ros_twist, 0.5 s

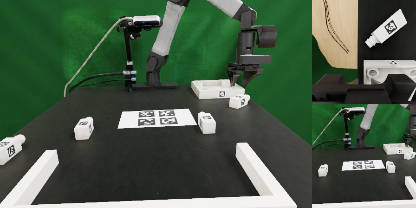R 128 318 27, 6 -1 -100, 0 -100 1, 40. Camera 982 -15 251, -95 2 -31, 3 100 -3

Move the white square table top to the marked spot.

twist: {linear: {x: 0.009, y: -0.012, z: 0.087}, angular: {x: 0.01, y: -0.12, z: 0.24}}
gripper: {position: 0.040}
